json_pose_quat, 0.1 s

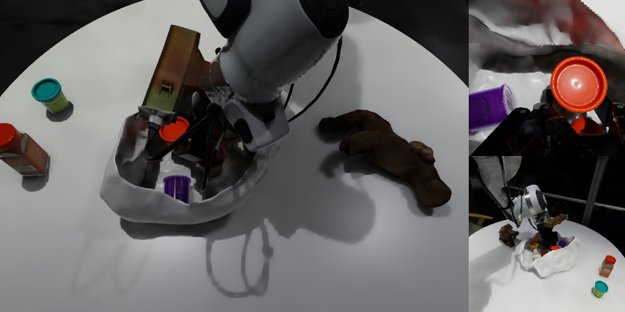R 709 -35 48, -7 -49 -87, -99 16 -1, 42. Camera 1008 52 563, -46 0 -89, -1 100 0
{"arm": {"position": [0.709, -0.035, 0.048], "rotation": [0.190, 0.626, -0.737, 0.170], "gripper": 0.042}}

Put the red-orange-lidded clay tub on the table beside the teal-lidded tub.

{"arm": {"position": [0.704, -0.035, 0.101], "rotation": [0.200, 0.619, -0.742, 0.166], "gripper": 0.003}}
